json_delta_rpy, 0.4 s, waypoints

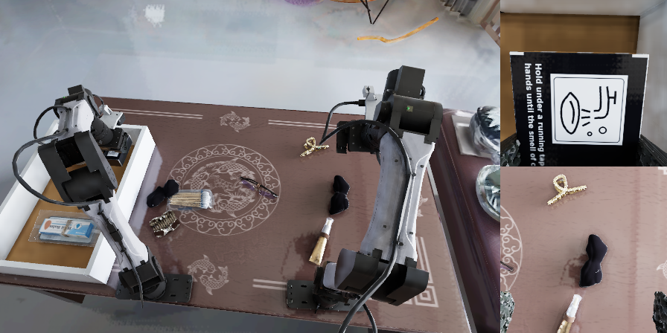R 281 -277 313, 49 -1 -87, -2 -100 0, 94. L 394 422 99, 21 0 -98, -4 -100 -1, 57. Camera -158 -44 858, 55 3 -83, 5 -100 -1

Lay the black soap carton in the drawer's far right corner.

{"right": {"position": {"x": 0.0, "y": 0.2, "z": 0.1}, "rotation": {"roll": 0.0, "pitch": 0.0, "yaw": 0.1}}, "left": {"position": {"x": 8.1, "y": 9.3, "z": -47.9}, "rotation": {"roll": -0.7, "pitch": -1.8, "yaw": 0.2}, "grip": 0.55}}
